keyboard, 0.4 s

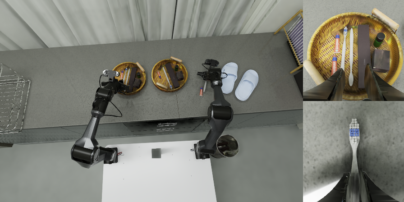R 340 994 516, 11 92 38, 96 0 -29, 9. L -210 841 418, 12 72 68, 98 0 -17, 21. Camera 1017, -3 94 33, 100 3 0

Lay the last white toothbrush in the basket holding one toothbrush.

R> a47 r64 w4 i1 q6 x9 L> x1
